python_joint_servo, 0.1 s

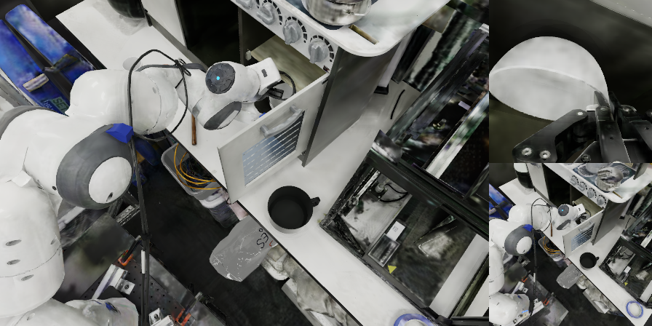R joints 20 39 -11 -103 29 180 -30, 795 82 51, 64 2 -77, -19 97 -13, 6. Camera 262 -277 848, 32 30 -90, 64 -77 -3
arm.servo_j([0.342, 0.674, -0.197, -1.791, 0.498, 3.133, -0.530])
arm.gripper.move(0.006)

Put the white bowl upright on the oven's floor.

arm.servo_j([0.323, 0.723, -0.181, -1.729, 0.495, 3.134, -0.534])
arm.gripper.move(0.000)
